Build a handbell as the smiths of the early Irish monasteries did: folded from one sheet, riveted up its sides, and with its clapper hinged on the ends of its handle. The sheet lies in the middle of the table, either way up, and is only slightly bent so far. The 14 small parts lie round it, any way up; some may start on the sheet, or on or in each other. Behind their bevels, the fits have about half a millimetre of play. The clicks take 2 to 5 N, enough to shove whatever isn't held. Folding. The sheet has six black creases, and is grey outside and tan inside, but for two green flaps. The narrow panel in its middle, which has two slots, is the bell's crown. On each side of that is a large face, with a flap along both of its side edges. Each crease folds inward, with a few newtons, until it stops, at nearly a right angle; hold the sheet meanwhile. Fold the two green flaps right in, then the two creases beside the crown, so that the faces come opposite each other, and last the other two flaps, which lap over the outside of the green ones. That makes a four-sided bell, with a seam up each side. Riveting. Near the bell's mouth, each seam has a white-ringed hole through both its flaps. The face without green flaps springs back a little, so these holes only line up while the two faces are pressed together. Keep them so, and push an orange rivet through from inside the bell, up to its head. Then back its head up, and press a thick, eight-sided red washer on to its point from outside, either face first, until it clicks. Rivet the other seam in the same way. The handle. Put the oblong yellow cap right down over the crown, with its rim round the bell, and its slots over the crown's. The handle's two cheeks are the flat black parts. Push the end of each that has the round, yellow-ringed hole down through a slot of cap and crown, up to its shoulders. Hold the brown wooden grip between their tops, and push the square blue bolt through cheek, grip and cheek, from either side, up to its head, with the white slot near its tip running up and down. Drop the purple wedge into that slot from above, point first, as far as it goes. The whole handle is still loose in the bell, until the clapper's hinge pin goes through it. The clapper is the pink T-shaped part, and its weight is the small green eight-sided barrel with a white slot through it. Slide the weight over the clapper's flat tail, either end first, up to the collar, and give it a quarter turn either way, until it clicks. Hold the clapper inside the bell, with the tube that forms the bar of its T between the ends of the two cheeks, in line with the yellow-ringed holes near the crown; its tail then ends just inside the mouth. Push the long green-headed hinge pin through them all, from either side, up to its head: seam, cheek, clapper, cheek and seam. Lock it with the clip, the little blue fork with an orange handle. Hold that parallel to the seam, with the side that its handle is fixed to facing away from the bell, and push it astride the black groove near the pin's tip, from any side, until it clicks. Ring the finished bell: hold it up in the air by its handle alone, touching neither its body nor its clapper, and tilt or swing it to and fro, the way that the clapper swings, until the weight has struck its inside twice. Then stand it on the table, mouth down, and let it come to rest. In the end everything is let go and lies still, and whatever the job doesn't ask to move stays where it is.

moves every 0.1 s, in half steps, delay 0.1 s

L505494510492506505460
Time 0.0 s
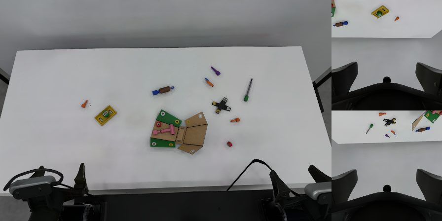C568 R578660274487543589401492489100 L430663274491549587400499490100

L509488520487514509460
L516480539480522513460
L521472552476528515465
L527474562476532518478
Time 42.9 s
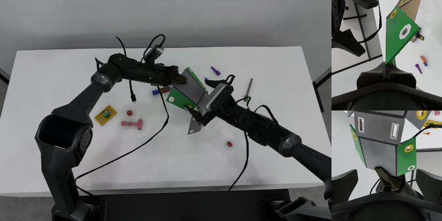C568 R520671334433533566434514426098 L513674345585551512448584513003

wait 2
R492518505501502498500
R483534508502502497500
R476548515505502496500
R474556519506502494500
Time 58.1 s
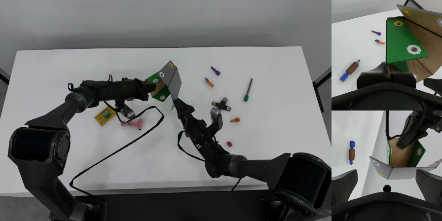C568 R510686329459528587477405520098 L487686349578553533559456433003

R529478552497508524500 L457494541509480508497
R529478559495508526500 L457494541509480508497
R517486570498508525500 L457494541509482508497
R504498571499506521500 L458494540509482508497
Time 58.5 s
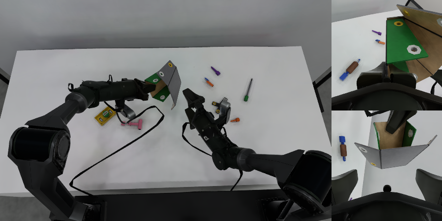C568 R515682336460524588490403522098 L487687350577554534560455434003

R499508568498504518500 L461494535509484508497
R500510559500504514500 L470494528508488505497
R500506545501502513500 L484496518505494503497
R492504535502502508500 L495496508
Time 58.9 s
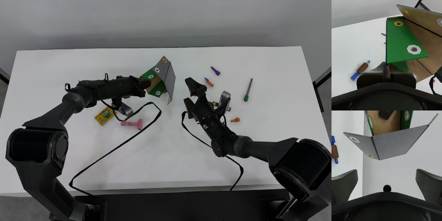C568 R516684346460522589500403524098 L482686354573555541566459437003

R485504526 L501496503
R483504522501502503500
R483506520
R484508518500502504500
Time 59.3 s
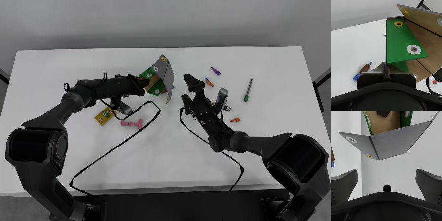C568 R514684349460520589503403523098 L481686354573555542567459438003

R485510516
R485510516
R487506513
R491504511
